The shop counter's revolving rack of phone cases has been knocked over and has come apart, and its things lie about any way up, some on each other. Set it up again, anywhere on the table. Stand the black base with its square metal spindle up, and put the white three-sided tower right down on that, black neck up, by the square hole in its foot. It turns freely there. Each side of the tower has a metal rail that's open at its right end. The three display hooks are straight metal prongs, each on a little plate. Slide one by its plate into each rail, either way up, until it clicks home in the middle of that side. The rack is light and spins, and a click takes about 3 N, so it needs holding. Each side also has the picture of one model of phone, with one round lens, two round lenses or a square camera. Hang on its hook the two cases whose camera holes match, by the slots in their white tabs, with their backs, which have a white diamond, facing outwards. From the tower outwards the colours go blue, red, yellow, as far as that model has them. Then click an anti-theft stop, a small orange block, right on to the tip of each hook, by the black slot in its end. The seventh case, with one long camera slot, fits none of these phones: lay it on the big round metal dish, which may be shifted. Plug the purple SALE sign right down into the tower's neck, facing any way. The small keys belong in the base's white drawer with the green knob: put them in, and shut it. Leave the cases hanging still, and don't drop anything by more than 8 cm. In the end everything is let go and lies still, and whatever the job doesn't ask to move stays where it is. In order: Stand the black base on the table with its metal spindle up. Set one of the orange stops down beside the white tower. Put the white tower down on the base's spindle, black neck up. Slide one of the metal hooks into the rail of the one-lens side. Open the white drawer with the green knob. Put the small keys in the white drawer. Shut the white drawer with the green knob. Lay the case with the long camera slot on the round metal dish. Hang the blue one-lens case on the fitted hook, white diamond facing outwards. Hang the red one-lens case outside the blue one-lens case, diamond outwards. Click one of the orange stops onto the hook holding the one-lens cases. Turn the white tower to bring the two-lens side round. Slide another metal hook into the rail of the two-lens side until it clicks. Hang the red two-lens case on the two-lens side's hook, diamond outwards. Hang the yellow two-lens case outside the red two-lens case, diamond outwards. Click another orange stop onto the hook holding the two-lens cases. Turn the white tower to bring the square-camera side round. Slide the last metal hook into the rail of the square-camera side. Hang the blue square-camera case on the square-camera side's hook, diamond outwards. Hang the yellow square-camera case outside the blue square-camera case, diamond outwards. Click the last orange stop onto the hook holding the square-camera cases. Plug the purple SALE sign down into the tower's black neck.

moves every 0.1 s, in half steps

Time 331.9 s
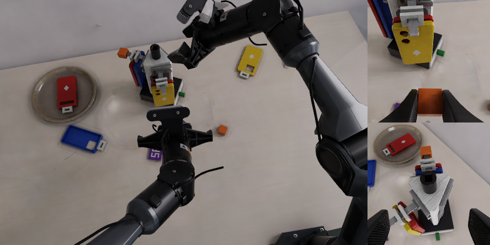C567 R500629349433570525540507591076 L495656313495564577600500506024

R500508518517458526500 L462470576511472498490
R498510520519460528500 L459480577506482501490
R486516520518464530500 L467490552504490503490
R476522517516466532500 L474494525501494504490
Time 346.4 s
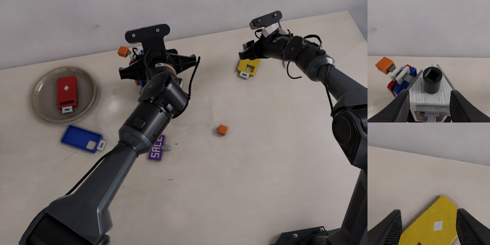C567 R557673384476572565592496539052 L484635347484558580598500519040

R595512516517534495500
R596514512517534495500
R567502510513524497500
R567504504516522499500
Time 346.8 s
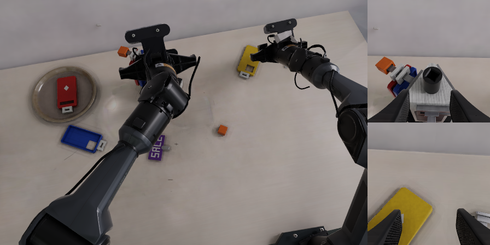C567 R571678385490567573597491521052 L484635347484558580598500519040

R572512497518522500500
R580518490520524502500
R567508493518518504500
R551506490517512506500
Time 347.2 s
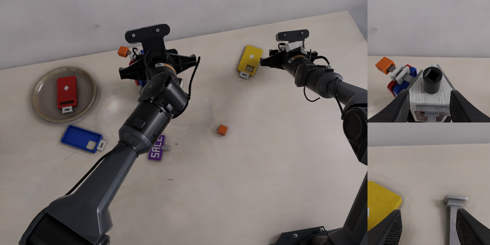C567 R581682383499562579599492509052 L484635347484558580598500519040

R538506485517508508500
R530508482514508509500
R526506485512506509500
R523502488511506506500
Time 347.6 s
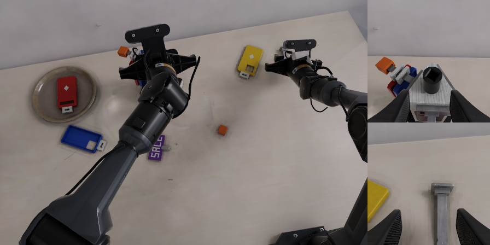C567 R586685379499557582600496504052 L484635347484558580598500519040

R520500490511504504500
R518500492509504504500
R516502491509502504500
R516504491507502504500
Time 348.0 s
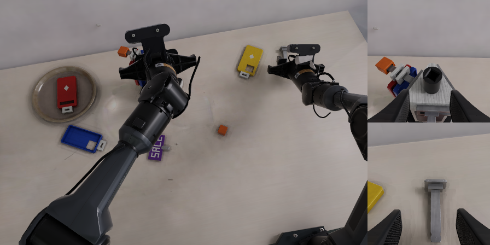C567 R588686378499554584600498502052 L484635347484558580598500519040

R517506489507502504500
R514504493
R509502496
R506498499
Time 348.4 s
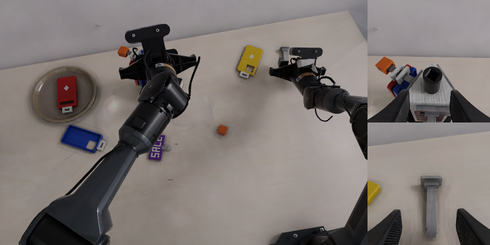C567 R589687377499553585600500501052 L484635347484558580598500519040

R506498499
R506500499
R506500499
R504500499
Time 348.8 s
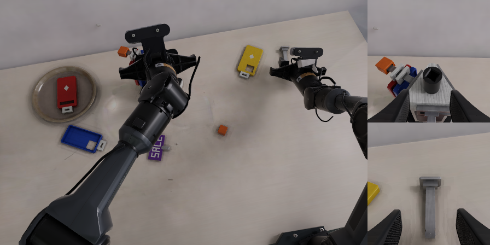C567 R589686377499552585600500501052 L484635347484558580598500519040

hold
hold
hold
hold
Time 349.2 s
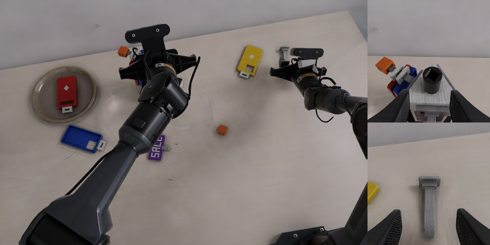C567 R589686377499552586600500501052 L484635347484558580598500519040

L501510513500502500515
L501518525500502500515
L499524533500502500508
L499526535
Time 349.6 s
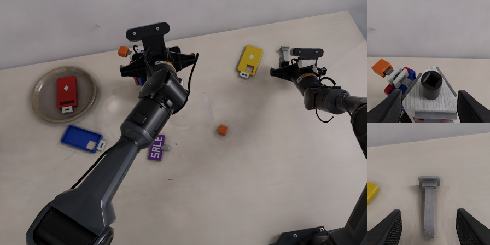C567 R589686377499552586600500501052 L484638351484558580598500519055

L500520531
L502512521
L501508515
L501508515
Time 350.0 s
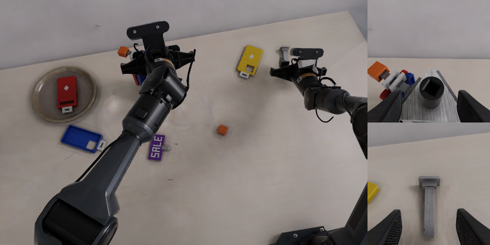C567 R589686377499552586600500501052 L483641354484559580598500519055

L501508516
L500510518
L500510518
L501508515
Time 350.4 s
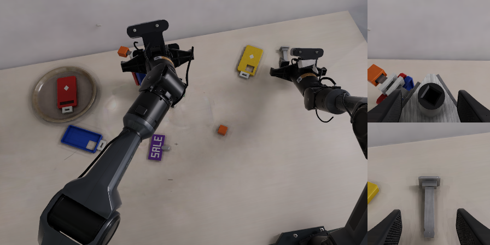C567 R589686377499552586600500501052 L483642356484558580598500519055

L502504511
L501502506
L501500504
hold
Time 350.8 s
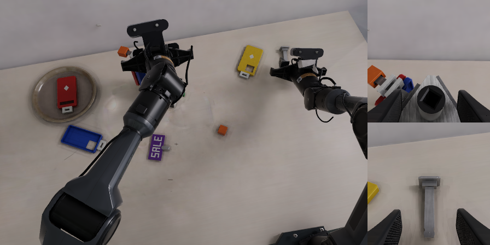C567 R589686377499552586600500501052 L483643357485559580598500519055

hold
hold
hold
hold
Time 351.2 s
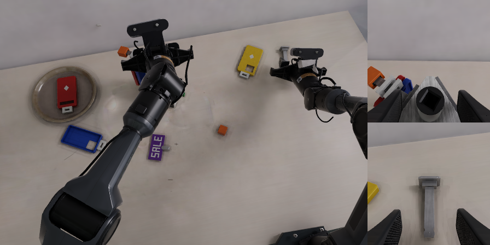C567 R589686377499552586600500501052 L483643357485558580598500518055

hold
hold
L500500500500500500460
L500500500500500500460
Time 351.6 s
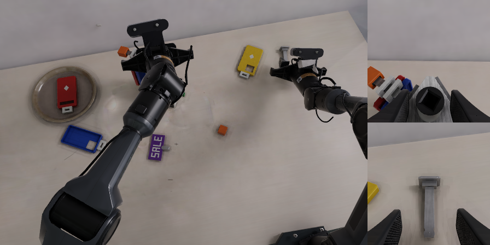C567 R589686377499552586600500501052 L483643357485558580598500518033

L500500500500500500460
L500500500500500500477
L500500500502500500477
L500500498500500500478
L502500498500506500490
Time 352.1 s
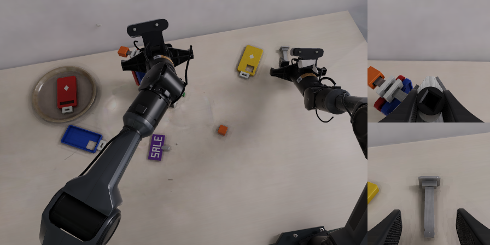C567 R589687377499552586600500501052 L483643357485558580598500518024

L502500498502514500490
L502500498502522500490
L504500501502528500490
L504500501500534500490
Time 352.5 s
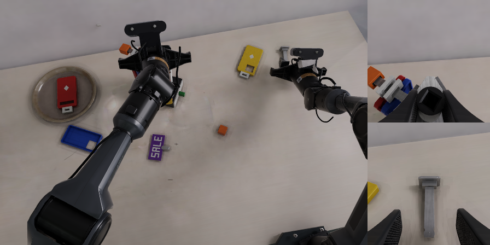C567 R589687377499552586600500501052 L483643357495558581600500506024

L506500501502540500490
L504498501502542500490
L504498499502540500490
L504498501502536502490
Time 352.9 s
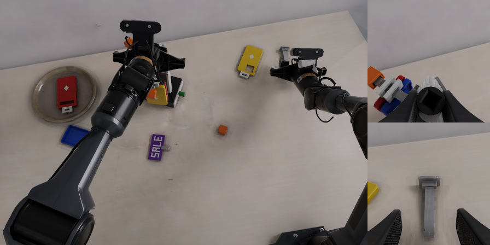C567 R589687377499552586600500501052 L484643357512558581599500486024

L502498500502532502490
L502500498502530500490
L502500498502530500490
L502502498502532502490
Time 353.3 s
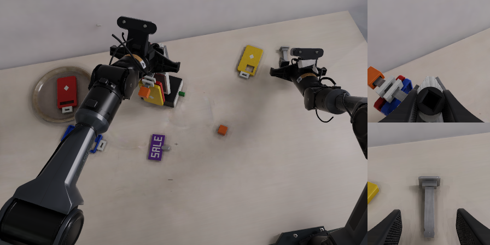C567 R589687377499552586600500501052 L485643357528558577594500466024

L502502498502532502490
L504502499502536502490
L504502499500540502490
L505502497500546502490
